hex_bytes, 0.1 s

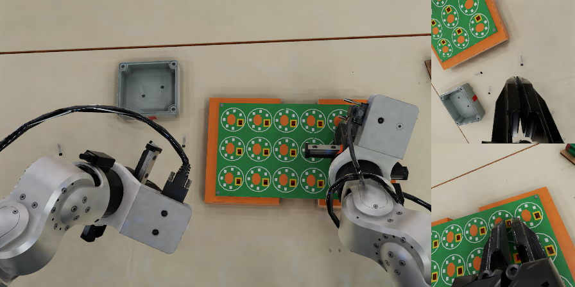R 107 658 196, 3 64 76, 100 0 -5, 8. L -122 622 109, 33 94 13, -44 27 -85, 2. Camera 690, -8 96 26, 100 8 0

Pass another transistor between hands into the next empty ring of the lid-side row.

8667DC7848BC80E7DCE318267C57DF8117F48F1FF7
